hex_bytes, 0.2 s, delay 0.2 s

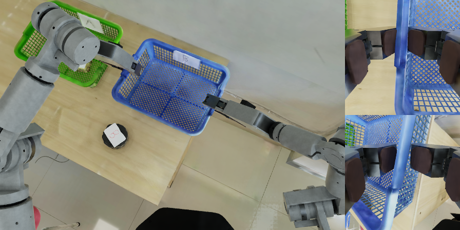R 88 898 326, -48 71 52, 71 66 -24, 16. L -189 906 463, 18 96 23, 90 -7 -42, 16. Camera 1712, -4 95 30, 100 4 0

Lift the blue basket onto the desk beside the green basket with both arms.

7DC80183A800800800D8E7F67DF825800800800D98
